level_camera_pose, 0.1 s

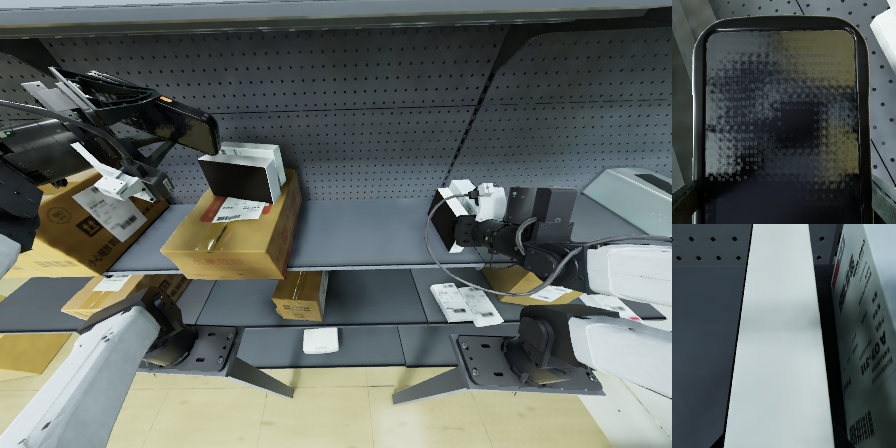R 309 346 349, -3 52 85, 100 0 3, 26. L -264 80 306, 57 -4 82, -39 87 31, 71. Camera 417, -1 70 71, 100 2 0
R577586337497552585600500503026 L434520326557496582461587531071

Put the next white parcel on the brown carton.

R577585337497553585600500503011 L434520326557496582461587531050
